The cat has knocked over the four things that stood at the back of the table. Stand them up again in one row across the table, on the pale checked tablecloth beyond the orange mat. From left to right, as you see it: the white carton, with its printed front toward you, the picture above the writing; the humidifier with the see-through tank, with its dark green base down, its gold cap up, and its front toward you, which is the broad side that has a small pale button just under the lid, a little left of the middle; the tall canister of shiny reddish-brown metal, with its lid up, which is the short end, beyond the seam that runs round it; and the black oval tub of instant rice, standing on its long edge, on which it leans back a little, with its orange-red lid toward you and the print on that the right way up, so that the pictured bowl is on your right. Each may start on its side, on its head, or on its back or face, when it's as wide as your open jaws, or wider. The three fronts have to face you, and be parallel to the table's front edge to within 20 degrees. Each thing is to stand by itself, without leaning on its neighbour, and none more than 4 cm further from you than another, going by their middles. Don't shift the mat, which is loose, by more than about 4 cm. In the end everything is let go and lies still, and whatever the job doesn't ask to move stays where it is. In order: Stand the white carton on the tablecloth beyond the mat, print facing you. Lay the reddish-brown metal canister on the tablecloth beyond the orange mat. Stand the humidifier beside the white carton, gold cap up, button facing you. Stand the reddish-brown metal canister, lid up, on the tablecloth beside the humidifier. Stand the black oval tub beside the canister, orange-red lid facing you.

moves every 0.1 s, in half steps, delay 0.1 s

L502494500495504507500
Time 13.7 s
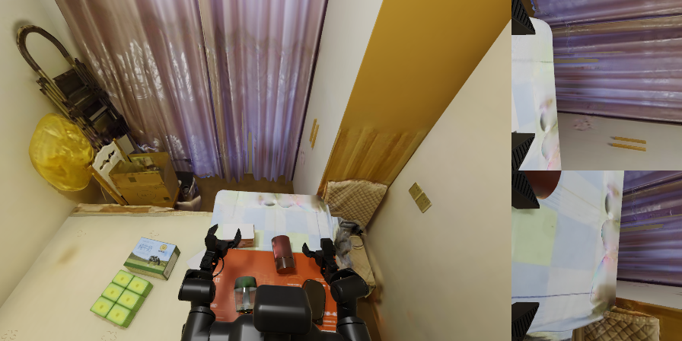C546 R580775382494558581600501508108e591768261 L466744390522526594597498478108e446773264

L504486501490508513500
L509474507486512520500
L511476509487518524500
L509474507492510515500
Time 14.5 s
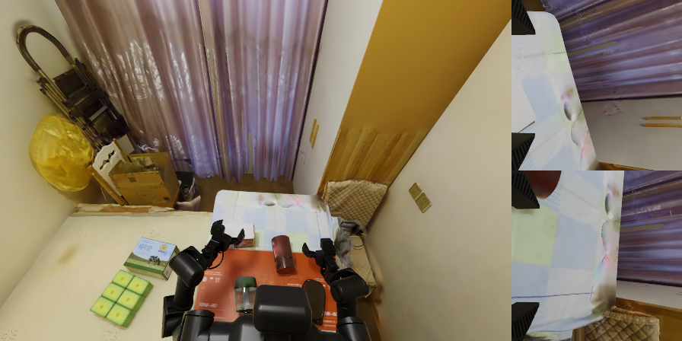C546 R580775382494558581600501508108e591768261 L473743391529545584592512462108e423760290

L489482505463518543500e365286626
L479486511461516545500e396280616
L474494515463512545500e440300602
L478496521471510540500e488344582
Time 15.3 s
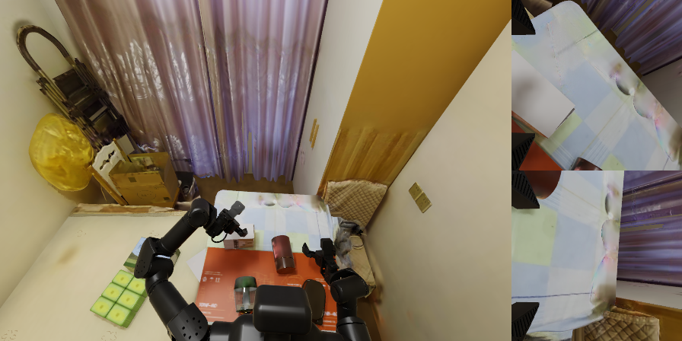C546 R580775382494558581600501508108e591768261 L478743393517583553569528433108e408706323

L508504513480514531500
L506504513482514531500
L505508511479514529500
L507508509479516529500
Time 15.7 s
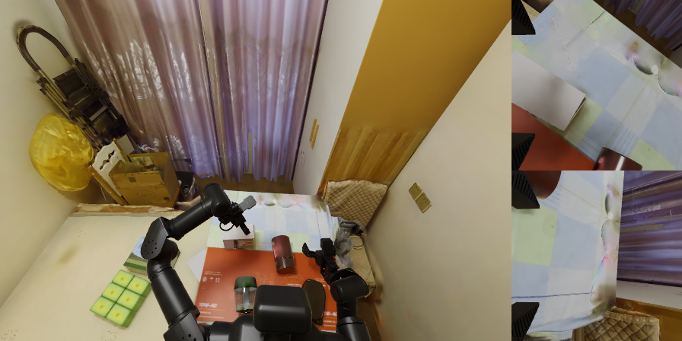C546 R580775382494558581600501508108e591768261 L481745394506593536554528421108e419683330

L509512509479516529500
L509518507479516529500
L511522507479516529500e603436505
L507522509480514531500e611444500
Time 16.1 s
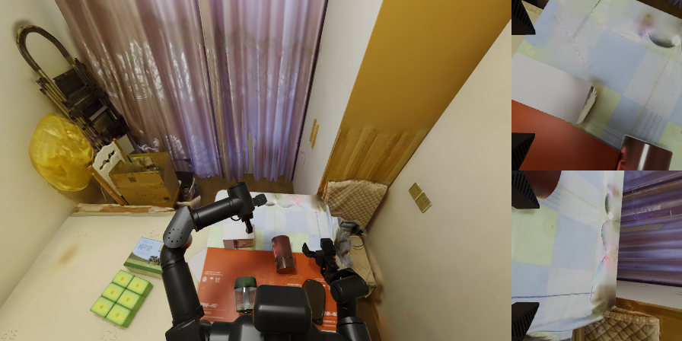C546 R580775382494558581600501508108e591768261 L485748395491597521538522410108e437670334

L498522516484514532500
L502528514481514529500
L503536512479514529500
L503542512479514529500
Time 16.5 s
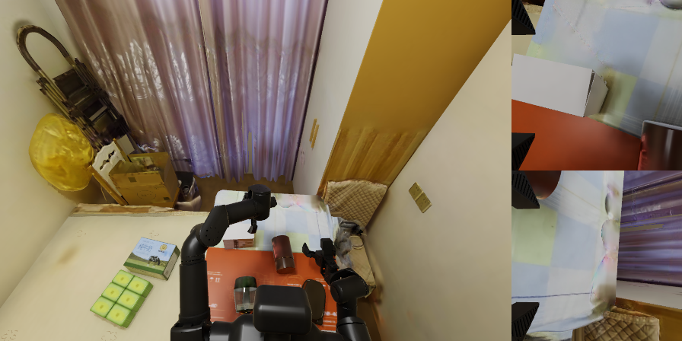C546 R580775382494558581600501508108e591768261 L488753397473596508523514404108e458666335

L503552508481514525500
L504556503484510518500
L512554497485508512500
L511538495489504507500
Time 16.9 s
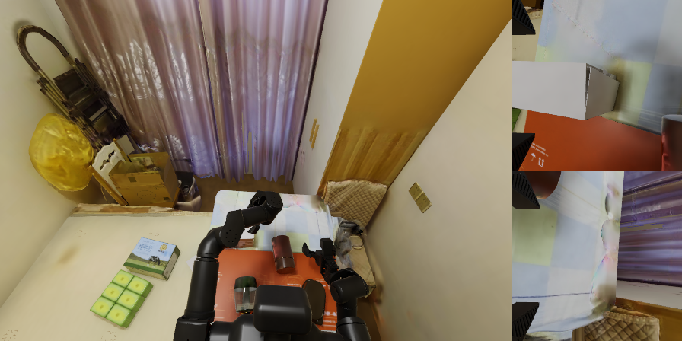C546 R580775382494558581600501508108e591768261 L488762399457590501512506401108e469680339

L509530495492502503500
L506526497496502502500
L504524498496502502500
L504520498496502502500
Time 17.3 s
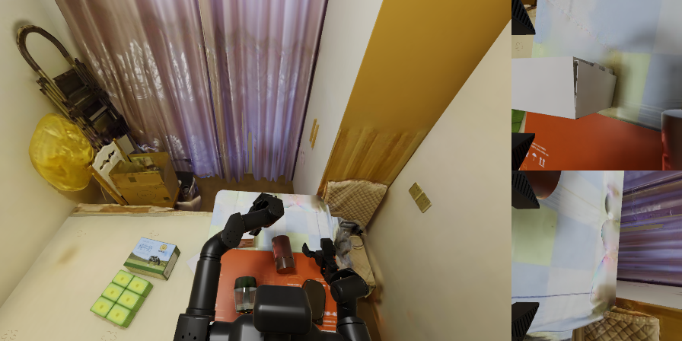C546 R580775382494558581600501508108e591768261 L489767399453588498510503401108e470690341

L504518498496502502500
L504518498
L504518498496502500500
L504514500
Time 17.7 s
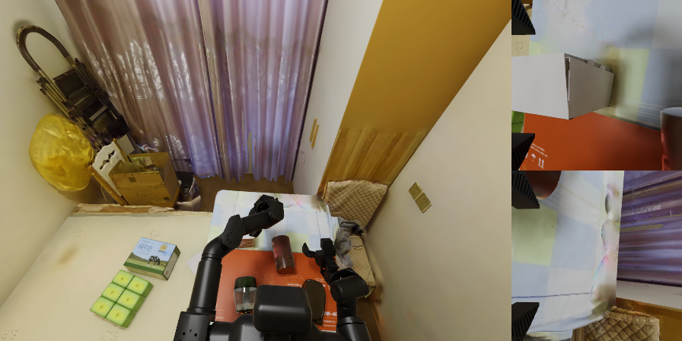C546 R580775382494558581600501508108e591768261 L489770398452587497509501400108e470696341

L504510498
L502504498
hold
hold
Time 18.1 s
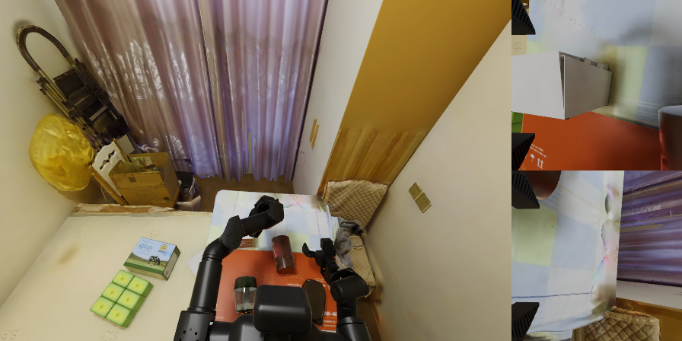C546 R580775382494558581600501508108e591768261 L489772398451587496508500400108e470699341

L488528501
L476556501
L473560497
L475552495
L473550495
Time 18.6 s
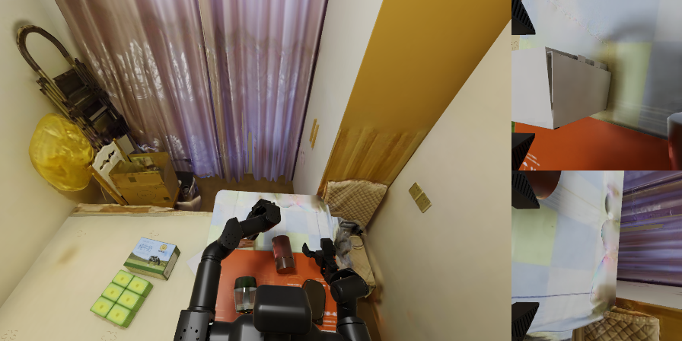C546 R580775382494558581600501508108e591768261 L485781399451587497507500400108e468703341

L477544495
L485532494e500506500
L492520497e504498500
L492506503
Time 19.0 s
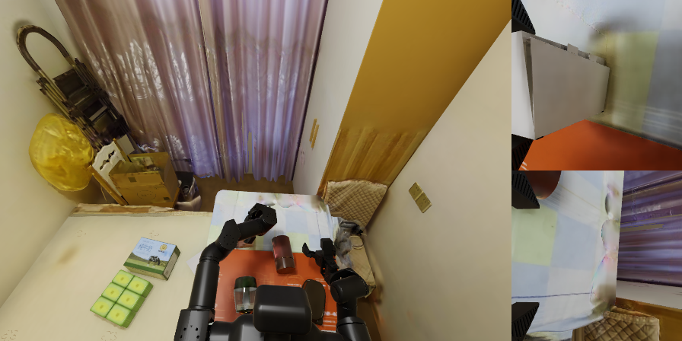C546 R580775382494558581600501508108e591768261 L481789398452588495508499400108e466706341

L498502500500502502460
L500502500500502502460
L502500500500502500460
L502500502500500500460
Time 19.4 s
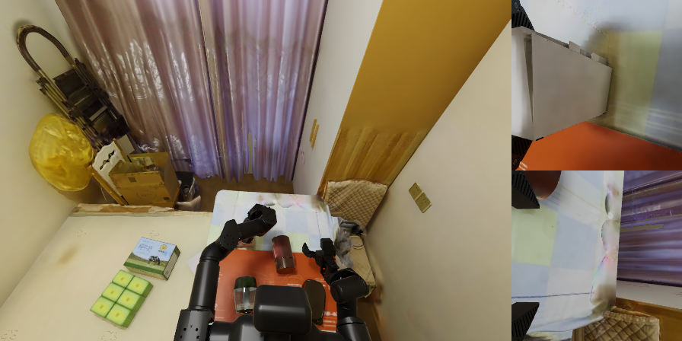C546 R580775382494558581600501508108e591768261 L480790398451587496507500400089e466706341

L500502500500500500460
L498502500500500500460
L500502500500500500460
L498492500
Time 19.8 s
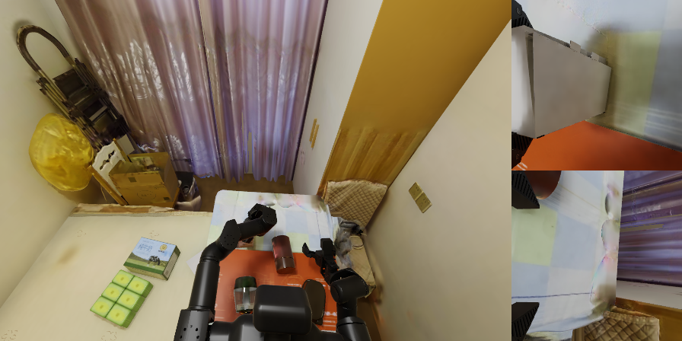C546 R580775382494558581600501508108e591768261 L480790398451587496507500400086e466706341

L498484500
L498468500
L499456504
L497438508503500492490
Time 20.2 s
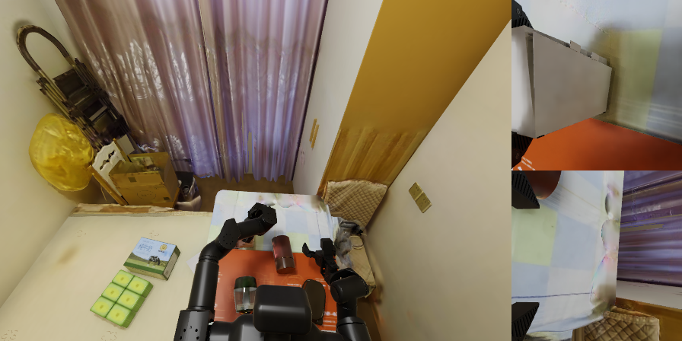C546 R580775382494558581600501508108e591768261 L481786397451587495507499400085e464703341

L495426507504500481490
L493422509504498471490
L497430508506500465490e412442493
L497444508505500463490e412456487
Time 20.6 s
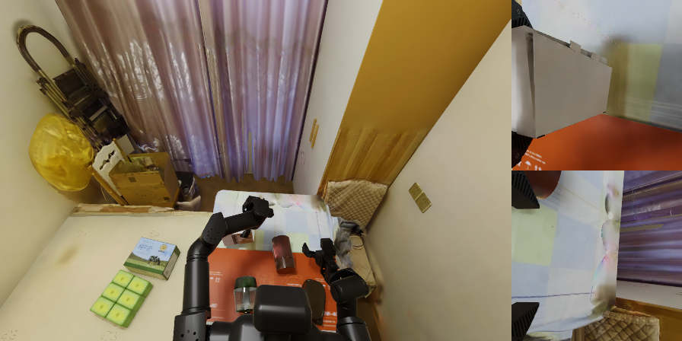C546 R580775382494558581600501508108e591768261 L479774398465594496508499400085e452694342

L493448511505502463490
L493460509503500463490
L493466507503500463490
L495474505505500463490
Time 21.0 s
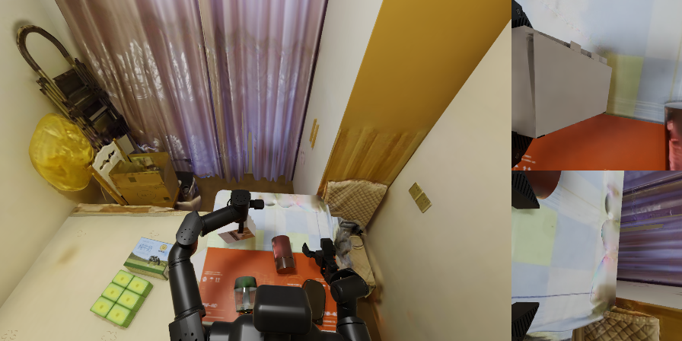C546 R580775382494558581600501508108e591768261 L477766399491600498508499400085e434690338

L491478505505500463490
L495482505502500469490
L497486504503500475490
L500490504502500486490
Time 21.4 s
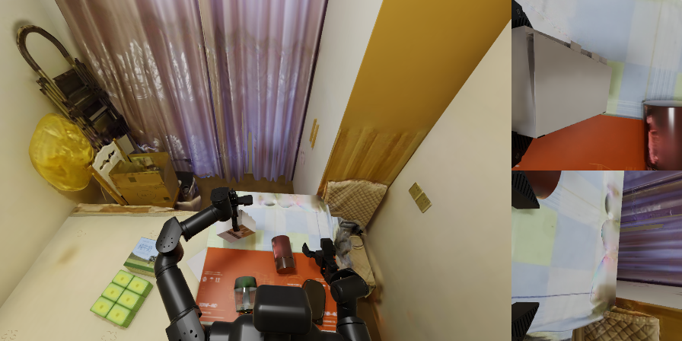C546 R580775382494558581600501508108e591768261 L475762400514599501508500400085e421694333

L498494502
L504496501
L504496501
L504494501
L504494501
L502496502
L502496502
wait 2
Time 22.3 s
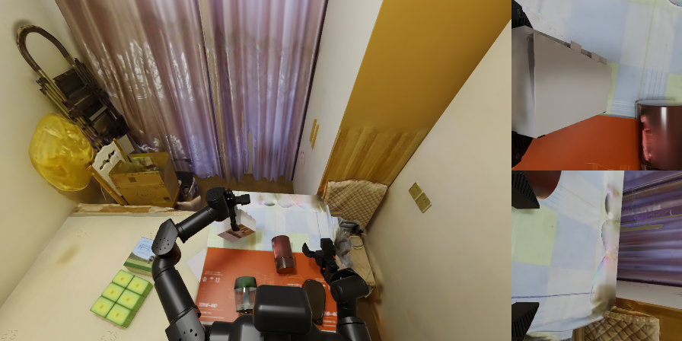C546 R580775382494558581600501508108e591768261 L475762400518598501508500400085e418695331

hold
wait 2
L496498500500500488490
L492498501501500478490
L480502504502498469490
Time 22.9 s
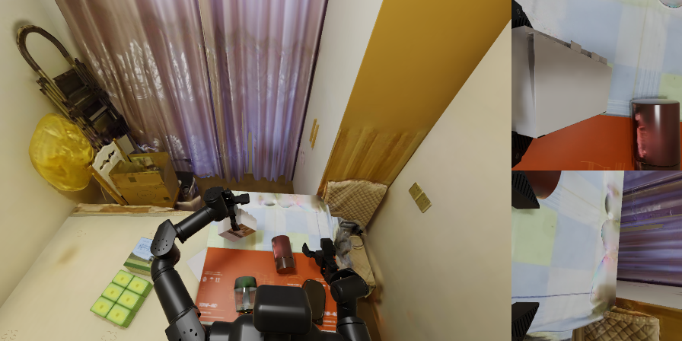C546 R580775382494558581600501508108e591768261 L475761401524597502507500400085e416696330

L484502504502498466490
L480504504501498464490
L480508504503498461490
L478514505503498461490
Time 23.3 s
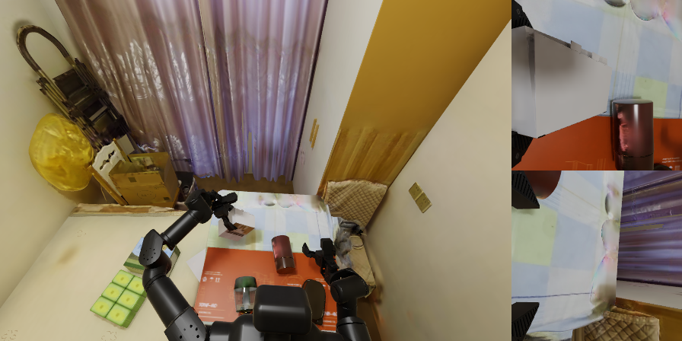C546 R580775382494558581600501508108e591768261 L473760402548588504507500400085e408702324

L478518503501498464490
L480524502501498464490
L480528502501498464490
L480540502500496464490
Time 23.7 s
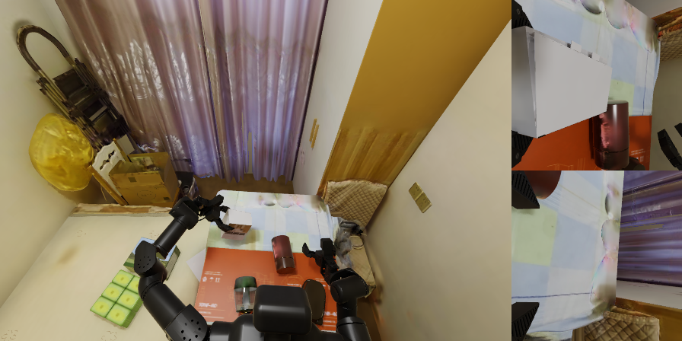C546 R580775382494558581600501508108e591768261 L470763403570571506507501400085e404710319

L480546502499498462490
L486554500500498470490
L488554501500498480490
L492544499500498484490e531550506
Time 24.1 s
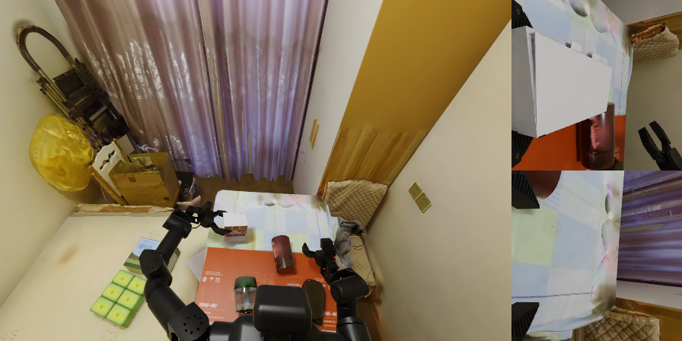C546 R580775382494558581600501508108e591768261 L467771403585553507508501400085e406720318

L498534500501498490490e525538503
L498528500
L500520500
L500518498
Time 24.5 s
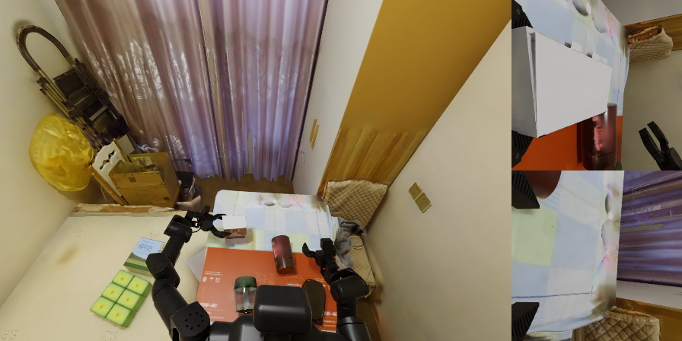C546 R580775382494558581600501508108e591768261 L467778403587548508509500400085e411727320

L500516498
L502514498
L502514498
L502514498
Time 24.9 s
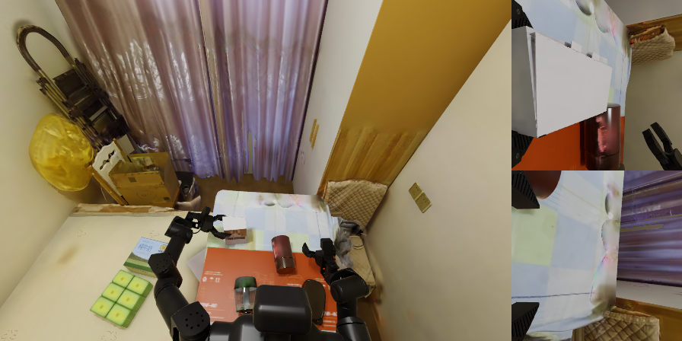C546 R580775382494558581600501508108e591768261 L467780404588548508509500400085e413728320

L502510498
L500504498498500500524
L500504496498500500524
L500504496500500500522
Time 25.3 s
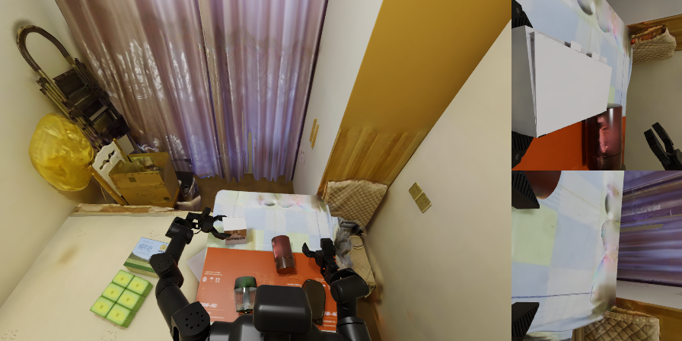C546 R580775382494558581600501508108e591768261 L467781404588548508509500400091e414729321

L500504496500500500512
L498506496
L498508496
L497508494
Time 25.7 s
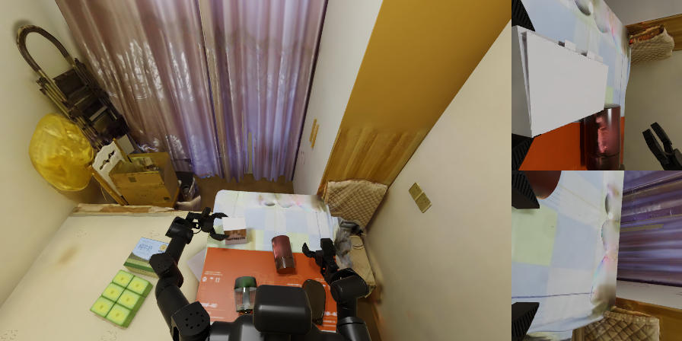C546 R580775382494558581600501508108e591768261 L467781404588547508509501400109e414729321

L499508494
L497508494
L497510494
L498510496
L496510497
L497508494
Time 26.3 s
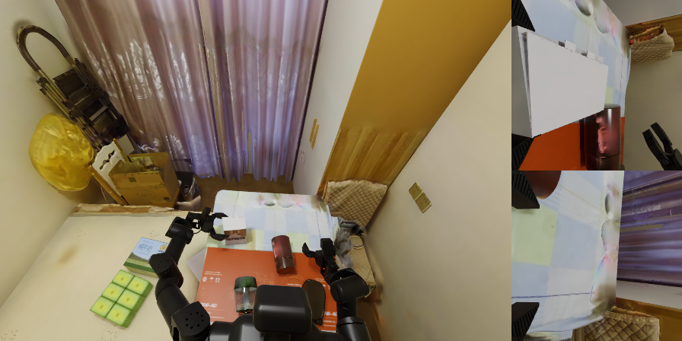C546 R580775382494558581600501508108e591768261 L467781404588547509509501400109e414729321

L499508494
L499508494
L498508496
L498508496
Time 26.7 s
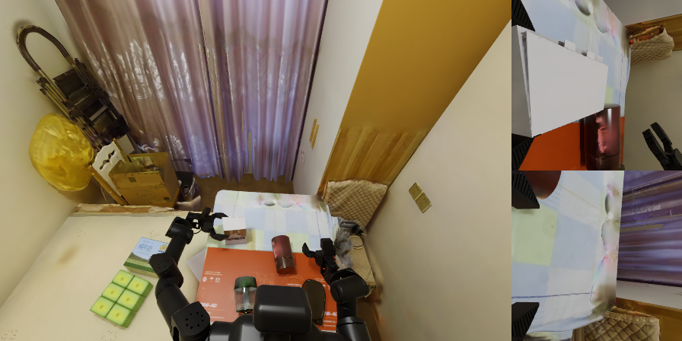C546 R580775382494558581600501508108e591768261 L467781404588547508509501400109e414729321

L497508494
L499508494
L498508496
L498510496
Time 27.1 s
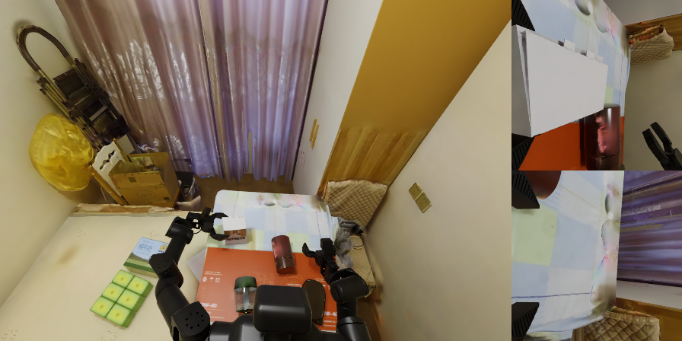C546 R580775382494558581600501508108e591768261 L467781404588547508509501400109e414729321

L499508494
L501508494
L499508494
L496510497
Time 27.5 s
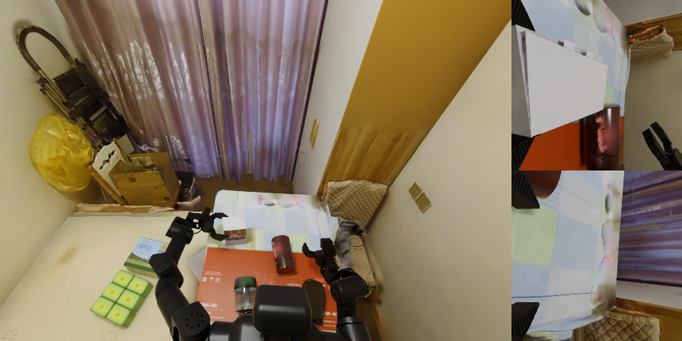C546 R580775382494558581600501508108e591768261 L467781404588547508509501400109e414729321

L495510495
L499508494
L499508494
L497510494
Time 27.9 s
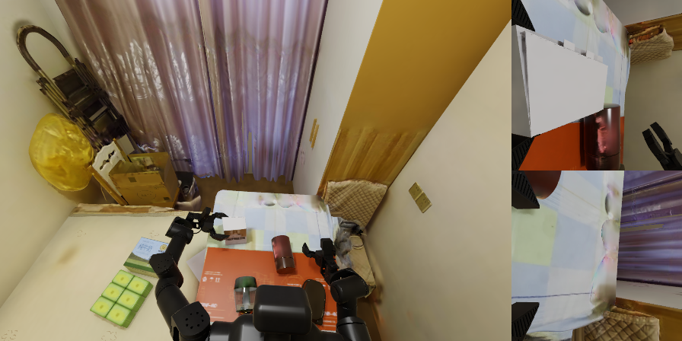C546 R580775382494558581600501508108e591768261 L467781404588547508509501400109e414729321

L498510496
L497510494
L497508494
L499508494
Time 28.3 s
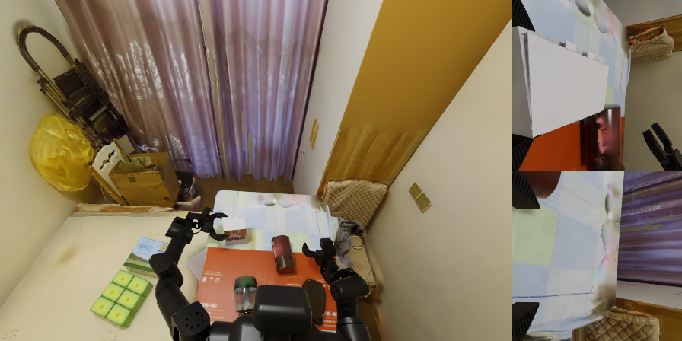C546 R580775382494558581600501508108e591768261 L467781404588547509509501400109e414729321

L497508494
L497508494
R492490497494500501500 L481500494
R481478494488498501500 L467492492
R463466495486498504500 L447482495
R462474485480498502500e559470585 L439474494
R449478478474498503500e555466588 L435470494
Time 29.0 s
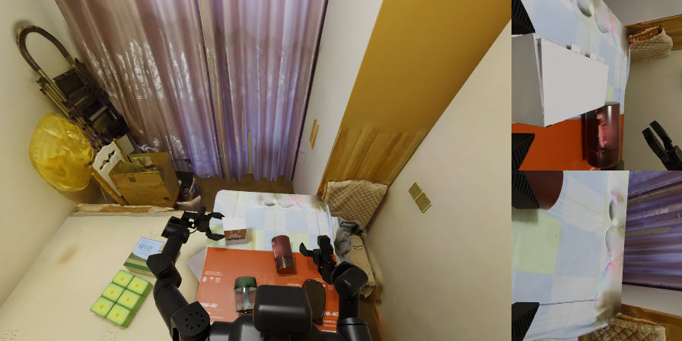C546 R576774381492563577600502508108e592767268 L462778403588547508508500400109e412728320

R440480473470496504500e567458582 L433470494
R453486476474498503500e566458564 L453482496
R450500472470498502500e566456558 L486472484503510508500
R445508477474496499500 L508454467508522513500
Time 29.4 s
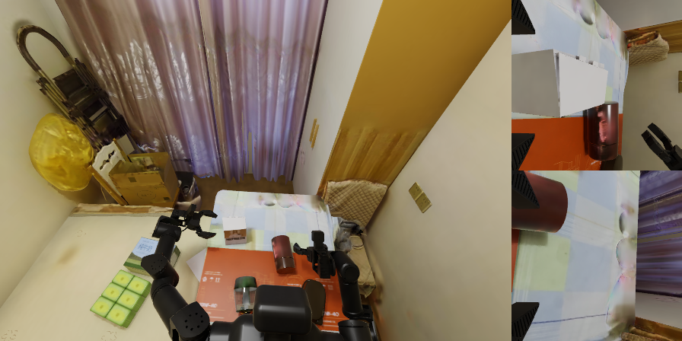C546 R565770377489574567599507508108e603761281 L450771401587548507508501400109e409724319

R441510479478494501500 L520454451510528515500
R445510481478494501500e567432552 L525472438510528515500
R468508488488496498500e547448536 L518490453505518511500
R468512490488498498500 L518494451505520511500
